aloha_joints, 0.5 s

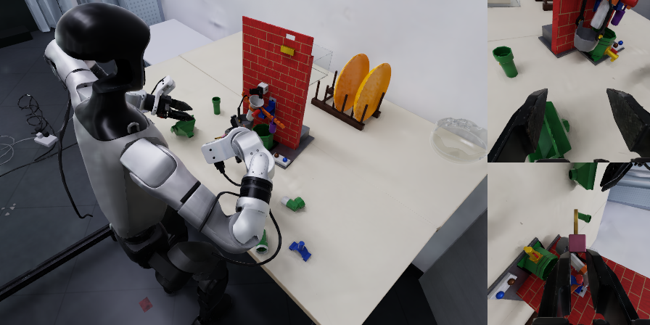R joints -30 -57 15 -24 -26 -37 45, 250 -33 145, 32 80 -50, 0 53 85, 13. L joints 2 107 -45 -37 -80 -31 6, 247 167 105, 79 -46 -41, -44 -89 15, 60. Camera -118 -534 683, 44 54 -72, 77 -64 0
[0.041, 1.869, -0.787, -0.640, -1.396, -0.541, 0.104, 0.70, -0.521, -0.999, 0.261, -0.411, -0.455, -0.648, 0.779, 0.15]

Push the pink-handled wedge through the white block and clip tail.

[0.114, 1.838, -0.866, -0.481, -1.080, -0.806, 0.487, 0.71, -0.612, -0.748, 0.143, 0.049, -0.671, -0.587, 0.362, 0.00]
